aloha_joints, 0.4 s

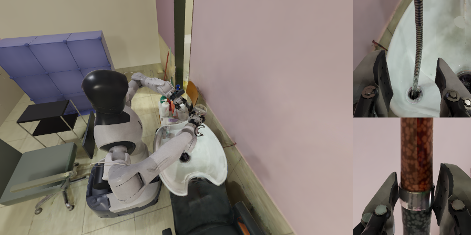R joints -116 48 123 -103 -130 22 4, 509 -67 653, 56 83 -1, -81 55 21, 35. L joints 0 -24 -13 -117 7 -12 -24, 463 70 542, 53 -80 -29, -85 -46 -26, 44. Camera 259 -670 1249, 12 69 -72, 98 -18 -1
[0.003, -0.415, -0.225, -2.049, 0.117, -0.211, -0.420, 0.35, -2.018, 0.844, 2.155, -1.803, -2.269, 0.379, 0.062, 0.28]

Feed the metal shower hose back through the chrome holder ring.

[0.003, -0.415, -0.225, -2.049, 0.117, -0.211, -0.420, 0.35, -2.025, 0.856, 2.168, -1.777, -2.324, 0.411, 0.094, 0.00]
